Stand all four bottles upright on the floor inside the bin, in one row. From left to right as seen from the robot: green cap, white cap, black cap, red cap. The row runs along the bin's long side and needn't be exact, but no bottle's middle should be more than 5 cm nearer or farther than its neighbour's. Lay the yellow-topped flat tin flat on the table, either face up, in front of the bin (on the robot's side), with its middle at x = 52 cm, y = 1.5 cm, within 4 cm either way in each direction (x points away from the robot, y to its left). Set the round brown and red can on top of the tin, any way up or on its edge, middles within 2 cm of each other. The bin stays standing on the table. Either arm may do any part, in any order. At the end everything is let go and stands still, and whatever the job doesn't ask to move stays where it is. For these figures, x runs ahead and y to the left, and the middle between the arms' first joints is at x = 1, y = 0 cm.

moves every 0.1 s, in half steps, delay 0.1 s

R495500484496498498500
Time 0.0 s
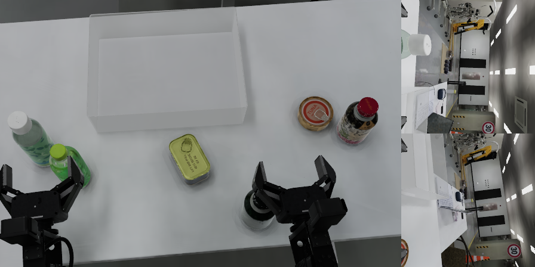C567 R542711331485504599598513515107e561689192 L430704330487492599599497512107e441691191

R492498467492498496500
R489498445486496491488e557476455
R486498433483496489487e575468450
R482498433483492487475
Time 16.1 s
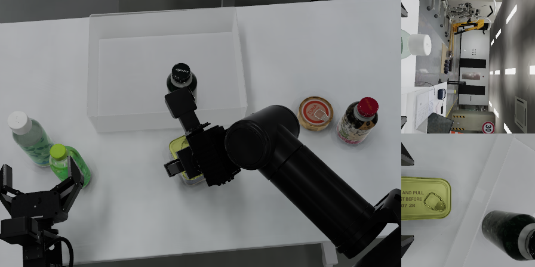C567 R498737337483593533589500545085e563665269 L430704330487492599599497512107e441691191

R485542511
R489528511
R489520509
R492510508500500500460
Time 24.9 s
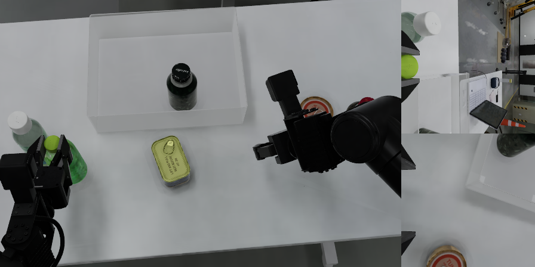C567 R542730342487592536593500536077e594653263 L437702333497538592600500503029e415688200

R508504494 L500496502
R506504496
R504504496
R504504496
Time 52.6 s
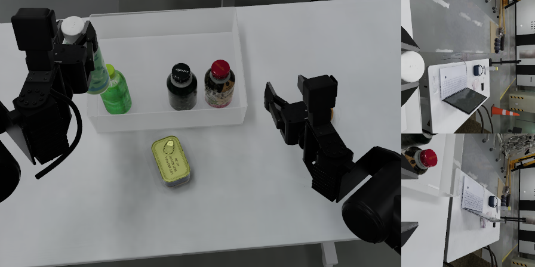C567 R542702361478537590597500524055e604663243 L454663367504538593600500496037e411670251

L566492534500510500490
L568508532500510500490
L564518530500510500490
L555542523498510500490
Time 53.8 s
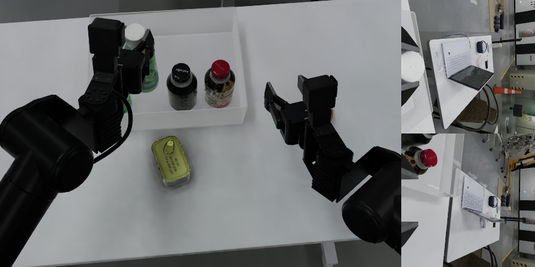C567 R542702361478537590597500524055e604663243 L474686378517537591598500482037e420671255

L502558496
L502550496
L506548494
L508532494
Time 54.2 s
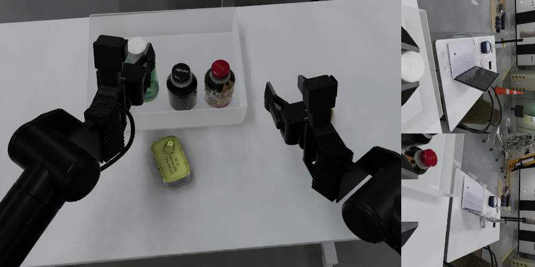C567 R542702361478537590597500524055e604663243 L474696377517537591598501482037e420673253

L508526496
L506524498
L508524496
L506522496
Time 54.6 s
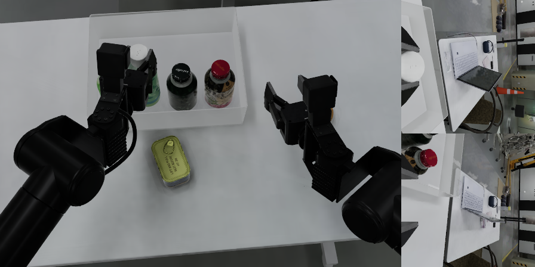C567 R542702361478537590597500524055e604663243 L474701377517537591598500482037e421674252

L508520496
L506520496e496496502
L508514496e494494504
L502512500
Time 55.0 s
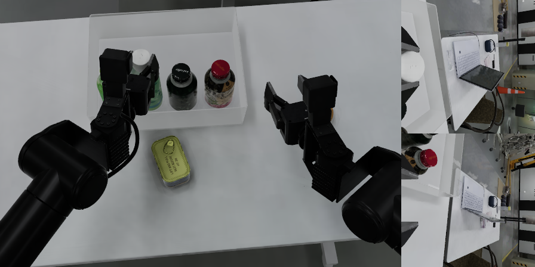C567 R542702361478537590597500524055e604663243 L475704377517538591598500482037e421674252

L500512500
L504512498
L506506496
L506504496
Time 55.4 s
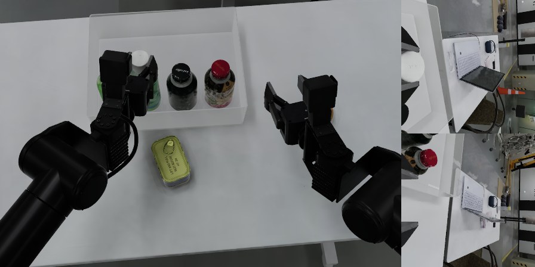C567 R542702361478537590597500524055e604663243 L474705377517537591598500482037e421673253

L506504498
L506504498
L506504498
L506502496
L506502496
L506502498
L506504498
L506504498
L506502498
L506502498
L506502498
L506502498
L506502498
L504500498
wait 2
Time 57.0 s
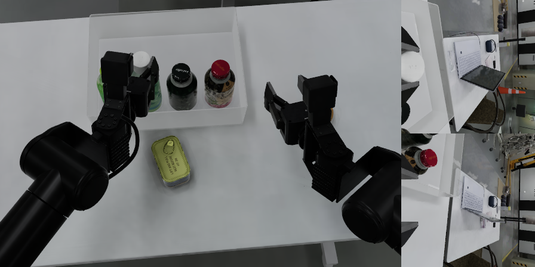C567 R542702361478537590597500524055e604663243 L474706377517538591598500482037e421673253

R506510498498502500500 L502504498500502500514
R514520497494504500500 L502508498
R530540496488510499506 L498506500500500500517
R542554494482514497506 L498510498498500500509
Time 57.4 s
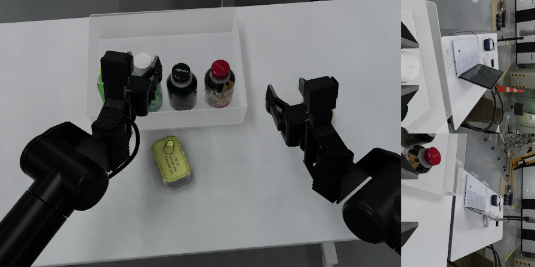C567 R544705361480540589598501521056e604663242 L475705377518536591598500481049e421673253

R545560490478516497520 L498500492498500500505
R540556492480518499518 L497490486
R536548494482516499526 L479474473
R530546494482514499517 L464464462
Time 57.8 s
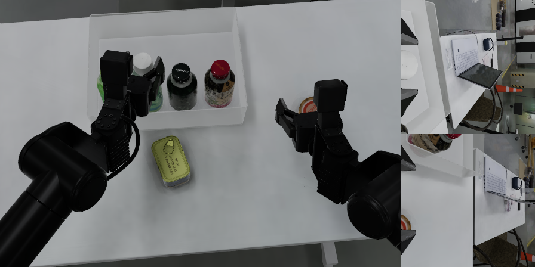C567 R553717359491553584600501510078e603664242 L475702375518536591598499480056e419673252

R520528499490510499510 L468472470
R518524499490510499512 L460484472
R524534497486512499510 L448488465
R526534499488510499508 L432492466
